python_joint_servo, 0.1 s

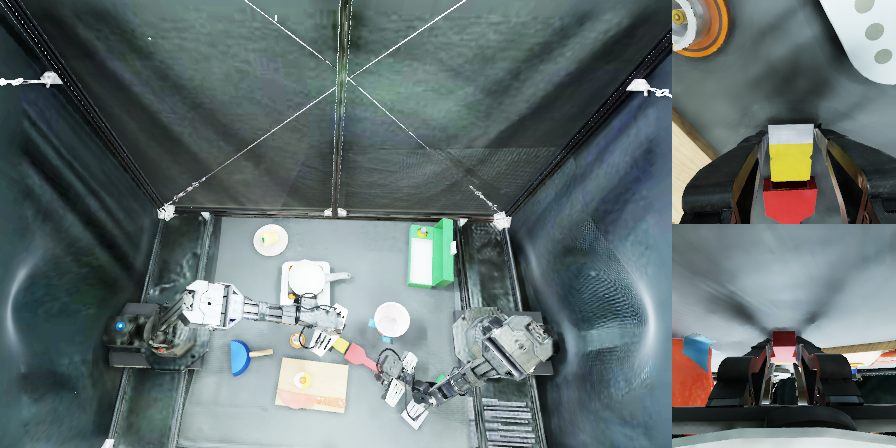R joints 38 14 52 -88 44 149, -79 -134 12, 37 64 -68, -86 52 1, 22. L joints 2 31 0 0 59 -150, 4 2 17, -1 0 -100, 87 -49 -1, 35. Camera -206 16 1263, 43 -2 -90, 2 -100 3
right.servo_j([0.668, 0.243, 0.904, -1.543, 0.763, 2.602])
right.gripper.move(0.022)
left.servo_j([0.030, 0.540, -0.001, -0.006, 1.031, -2.616])
left.gripper.move(0.035)

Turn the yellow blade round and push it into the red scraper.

right.gripper.move(0.000)
left.servo_j([0.025, 0.550, -0.018, -0.008, 1.041, -2.621])
left.gripper.move(0.000)
